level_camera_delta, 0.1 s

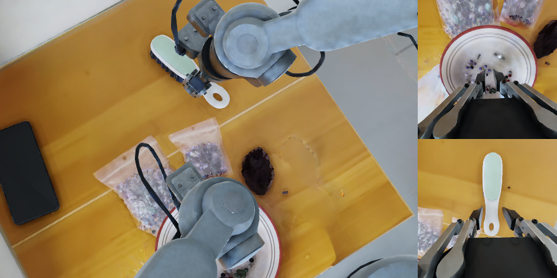R -12 1101 426, -19 97 18, 69 0 72, 46. L 8 1113 149, 0 100 1, 83 0 56, 16. Camera 1139, 0 96 28, 100 0 0

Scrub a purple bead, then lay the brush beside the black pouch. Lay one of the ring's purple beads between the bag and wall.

R497505500500499500499 L500508499500500500499
